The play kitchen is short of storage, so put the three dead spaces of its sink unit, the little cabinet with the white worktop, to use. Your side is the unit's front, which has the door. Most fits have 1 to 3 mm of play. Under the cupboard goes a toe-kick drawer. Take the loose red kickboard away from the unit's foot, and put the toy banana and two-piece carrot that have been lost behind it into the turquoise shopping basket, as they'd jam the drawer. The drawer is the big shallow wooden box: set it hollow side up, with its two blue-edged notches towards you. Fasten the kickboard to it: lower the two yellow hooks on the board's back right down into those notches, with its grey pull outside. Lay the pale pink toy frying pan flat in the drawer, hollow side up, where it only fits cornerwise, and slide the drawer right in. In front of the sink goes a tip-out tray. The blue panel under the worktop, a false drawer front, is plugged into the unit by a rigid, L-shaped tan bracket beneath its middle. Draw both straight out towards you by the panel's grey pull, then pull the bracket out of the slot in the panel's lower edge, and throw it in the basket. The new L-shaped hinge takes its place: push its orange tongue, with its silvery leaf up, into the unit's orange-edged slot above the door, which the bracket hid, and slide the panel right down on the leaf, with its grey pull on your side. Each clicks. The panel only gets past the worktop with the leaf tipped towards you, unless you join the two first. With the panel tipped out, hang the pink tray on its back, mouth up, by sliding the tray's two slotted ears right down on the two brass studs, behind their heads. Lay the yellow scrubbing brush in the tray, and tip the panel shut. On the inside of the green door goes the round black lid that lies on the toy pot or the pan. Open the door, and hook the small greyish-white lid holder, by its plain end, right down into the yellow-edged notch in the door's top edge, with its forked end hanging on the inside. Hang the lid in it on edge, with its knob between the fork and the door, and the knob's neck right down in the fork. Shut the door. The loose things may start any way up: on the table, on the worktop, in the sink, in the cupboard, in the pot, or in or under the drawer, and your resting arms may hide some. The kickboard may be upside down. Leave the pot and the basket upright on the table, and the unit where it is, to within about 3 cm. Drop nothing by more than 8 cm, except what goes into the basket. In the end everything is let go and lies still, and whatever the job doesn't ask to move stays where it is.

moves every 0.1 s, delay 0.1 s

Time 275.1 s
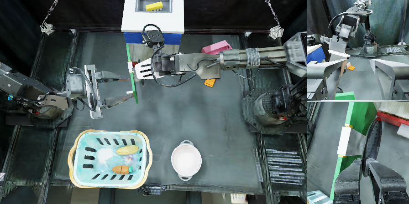C570 R487650333448577537584537540005 L484621306598507517485484597041

R503507500
R503507500
R503507500
R503506500
R503506500
R502505500
R502504500
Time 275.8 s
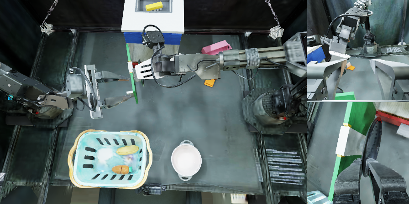C570 R487650333449577537584537540005 L484621306598507517485484597041

R502504500
R502503500
R501502500
R502503500
R501502500
R501502500
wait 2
R501502500
R501503500
R501503500
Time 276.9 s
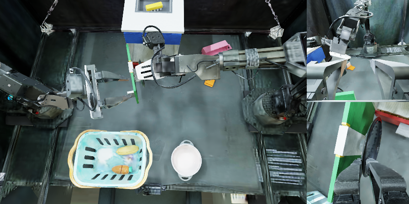C570 R488651333449578537584536540005 L484621306598507517485484597041

R501504500
R500500500
hold
hold
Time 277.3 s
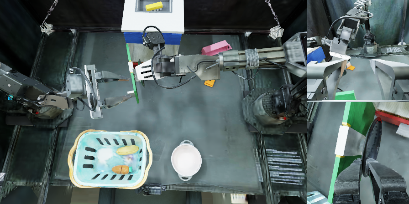C570 R488651333449577537584537540005 L484621306598507517485484597041

hold
R500500500500500500514
R500500500500500500514
R500499500500500501511
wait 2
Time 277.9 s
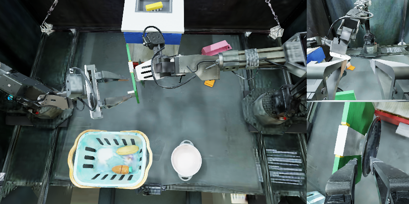C570 R488652333449578537584536540018 L484621306598507517485484597041

hold
hold
R504491497
R509484493
R512477491
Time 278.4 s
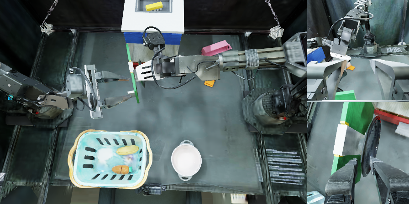C570 R488652333449578537584536540018 L484621306598507517485484597041

R513475490
R509482494
R505490498
R503494499
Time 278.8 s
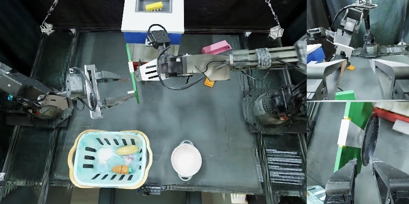C570 R491646330449578537584536540018 L484621306598507517485484597041

R502494500
R501494500
R501494500
R501494500
R501494500
R501495500
R501498500
hold
